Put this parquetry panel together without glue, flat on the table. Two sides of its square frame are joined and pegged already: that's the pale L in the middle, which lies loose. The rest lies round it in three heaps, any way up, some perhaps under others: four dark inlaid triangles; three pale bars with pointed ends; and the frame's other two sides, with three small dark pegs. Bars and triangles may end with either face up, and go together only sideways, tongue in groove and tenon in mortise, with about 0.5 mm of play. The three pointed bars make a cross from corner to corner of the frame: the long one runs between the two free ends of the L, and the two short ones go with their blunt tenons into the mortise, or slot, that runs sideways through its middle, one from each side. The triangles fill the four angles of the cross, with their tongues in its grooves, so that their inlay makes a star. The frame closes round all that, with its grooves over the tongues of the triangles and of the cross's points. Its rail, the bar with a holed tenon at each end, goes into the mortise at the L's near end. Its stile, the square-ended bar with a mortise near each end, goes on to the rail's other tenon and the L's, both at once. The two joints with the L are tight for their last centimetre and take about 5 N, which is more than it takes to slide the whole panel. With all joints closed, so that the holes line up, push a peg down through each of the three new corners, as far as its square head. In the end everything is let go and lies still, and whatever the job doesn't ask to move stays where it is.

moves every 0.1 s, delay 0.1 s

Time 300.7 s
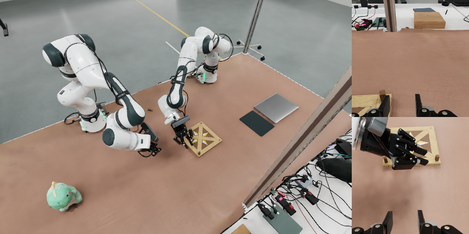C547 R477725399549579537559501420038e381607453 L519749421539555426412498453038e538647552

L463492586533543508500
L477491563523532504500
L479492553520527502500
L482494541516521501500
L477497541517523499500
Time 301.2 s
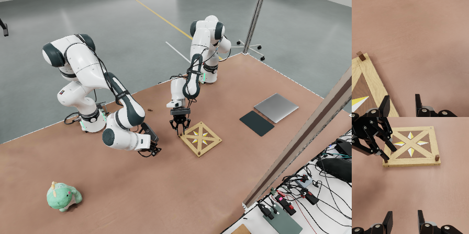C547 R477725399549579537559501420038e381607453 L507749442503579439400500496038e552628557

L479494538516522499500
L477494541518525498500
L481491539516523498500
L478492545518527494500
L483492540514522494500
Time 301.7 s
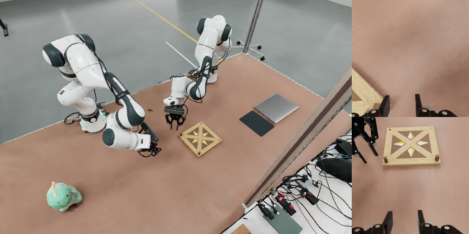C547 R477725399549579537559501420038e381607453 L496749453488590458403499526038e562626555

L474493549519529492500
L466495557522536488500
L458497563526543484500
L450497562525546481500
L445499560525547480500
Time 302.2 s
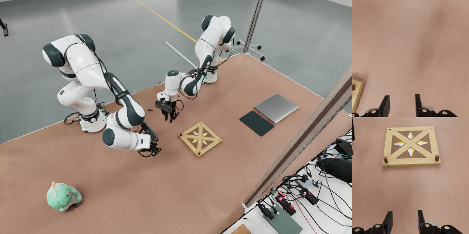C547 R477725399549579537559501420038e381607453 L485747473495599488425504566038e564628554

L442503560523546477500
L441505560521546475500
L441505559516547472500
L443504555512547470500
L446503552506547469500
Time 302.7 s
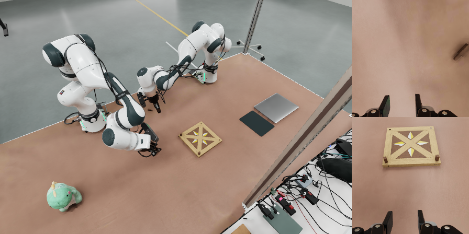C547 R477725399549579537559501420038e381607453 L466747497528596506477501597038e543641554

L447502550503547468500
L452501545499543470500
L457500540497540472500
L471506525498527481500
L484512511499516489500
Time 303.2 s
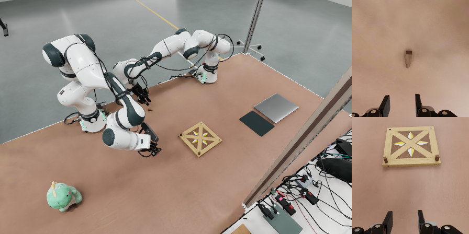C547 R477725399549579537559501420038e381607453 L448749517558579480531502595038e517657566

L496509498501507494500
L504503491502503497500
L504496492502502498500
L501492497502503498500
L499491502502503498500
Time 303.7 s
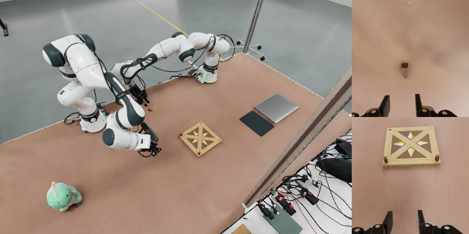C547 R477725399549579537559501420038e381607453 L448753515560577478534501594038e512664570

L498492504501504498500
L498494505501503498500
L499495504
L500496502
L501497500
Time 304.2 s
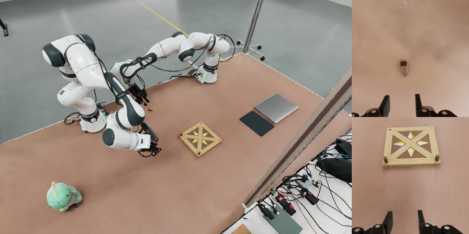C547 R477725399549579537559501420038e381607453 L447752517560577477537499593038e512664570

L501498498
L501499498
L501499498
L501499499
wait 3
L505512498500498500494
L508522497499497501494
L508524498500497501494
L506530500500497502500
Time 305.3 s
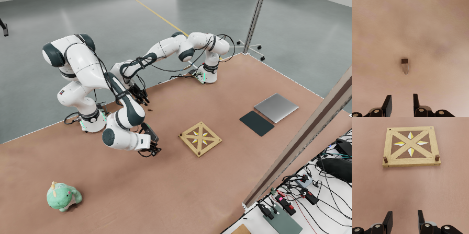C547 R477725399549579537559501420038e381607453 L449753515561576477537499593032e512664570

L503531502500497502500
L501530503499497502500
L500528504499497503500
L498522503499497503500
L498519503499497503500
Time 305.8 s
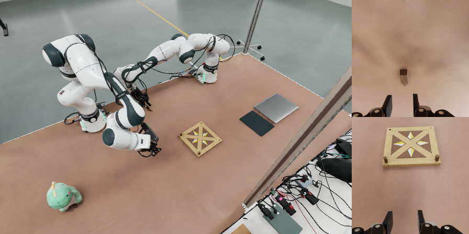C547 R477725399549579537559501420038e381607453 L451761515562576478536499593031e512667569

L497517502499498502500
L497517502499498502500
L497516502499498502500
L496517502499498503500
L495518502499498503500
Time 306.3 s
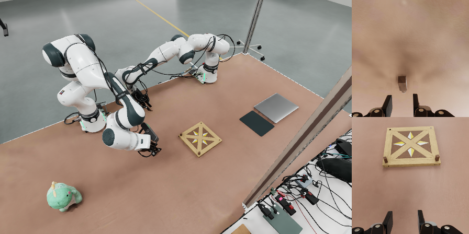C547 R477725399549579537559501420038e381607453 L451763515562576478536498593031e512668569

L495516502499498503500
L496514502499497502500
L496512501498497502500
L496511501498497502500
L495510501498498503500
